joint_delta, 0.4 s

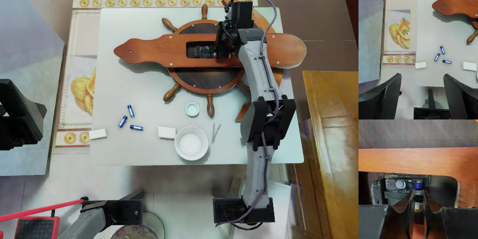R joints 3 147 135 -41 -9 11, 607 -160 64, 58 19 -79, 0 -97 -24, 12. L joints 11 79 129 -88 6 10, 251 271 434, 79 6 -61, 2 -100 -8, 63. Camera 148 -1 768, 23 -1 -97, -1 -100 1

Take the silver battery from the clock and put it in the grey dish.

R504527679376515503488 L500500500500500500501
